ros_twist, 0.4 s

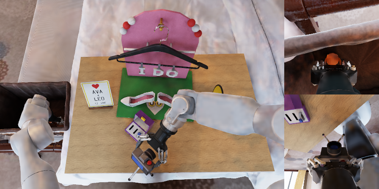R 251 54 247, -63 43 -65, -63 -77 10, 96. L 431 609 -122, -1 0 -100, 4 100 0, 51. Camera 167 26 1077, 40 8 -91, 14 -99 -2

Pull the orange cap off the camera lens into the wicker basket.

right_twist: {linear: {x: 0.027, y: -0.045, z: -0.014}, angular: {x: 0.02, y: -0.28, z: 0.68}}
right_gripper: {position: 0.083}
left_twist: {linear: {x: -0.001, y: 0.001, z: -0.003}, angular: {x: 0.00, y: 0.00, z: 0.00}}
left_gripper: {position: 0.038}
